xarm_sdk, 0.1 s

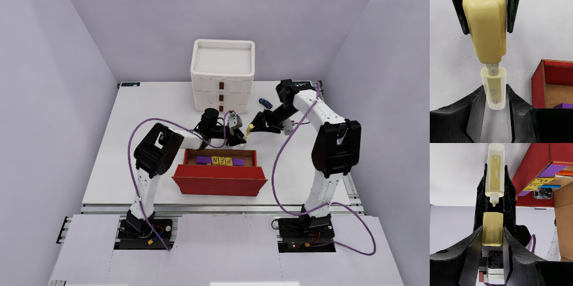R 370 -124 142, -5 54 -84, -100 -5 2, 23. L 367 -95 65, 4 -98 -21, -100 -5 3, 24. Camera -117 27 853, 51 1 -86, 0 -100 -2
right.set_servo_cartesian([369.9, -124.3, 142.0, 178.3, 32.9, -88.3])
right.set_gripper_position(240)
left.set_servo_cartesian([366.5, -94.9, 65.3, 173.0, -77.9, -80.5])
left.set_gripper_position(248)

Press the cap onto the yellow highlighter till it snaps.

right.set_servo_cartesian([371.0, -123.3, 135.4, 178.2, 32.7, -88.4])
right.set_gripper_position(0)
left.set_servo_cartesian([366.6, -94.9, 65.3, 173.3, -78.0, -80.8])
left.set_gripper_position(0)
